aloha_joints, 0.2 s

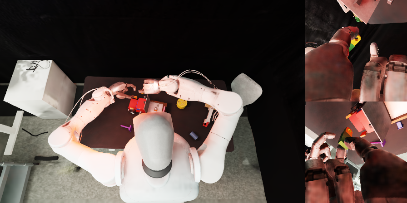R joints 116 -29 -28 93 -121 -21 16, 468 49 279, 40 32 -86, -14 -91 -40, 7, tips -46 -85 192, -45 -100 193, -28 -77 96, -8 -81 90, 9 -89 81. L joints 86 -63 -6 92 -70 3 19, 479 128 226, -10 -74 -66, 98 -18 5, 35, tips -54 71 196, -53 115 196, -29 79 95, -10 81 92, 9 88 82. Camera -14 21 1248, 38 -2 -92, -5 -100 0
[1.501, -1.102, -0.102, 1.601, -1.216, 0.053, 0.325, 0.36, -0.054, 0.071, 0.196, -0.053, 0.115, 0.196, -0.029, 0.079, 0.095, -0.010, 0.081, 0.092, 0.009, 0.088, 0.082, 2.026, -0.498, -0.495, 1.615, -2.116, -0.370, 0.271, 0.08, -0.046, -0.085, 0.192, -0.045, -0.100, 0.193, -0.028, -0.077, 0.096, -0.008, -0.081, 0.090, 0.009, -0.089, 0.081]

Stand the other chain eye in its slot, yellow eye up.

[1.501, -1.102, -0.102, 1.601, -1.217, 0.053, 0.325, 0.38, -0.054, 0.071, 0.196, -0.053, 0.115, 0.196, -0.029, 0.079, 0.095, -0.010, 0.081, 0.092, 0.009, 0.088, 0.082, 1.928, -0.384, -0.495, 1.518, -2.130, -0.429, 0.197, 0.00, -0.046, -0.085, 0.192, -0.045, -0.099, 0.193, -0.028, -0.077, 0.096, -0.008, -0.081, 0.089, 0.009, -0.089, 0.081]
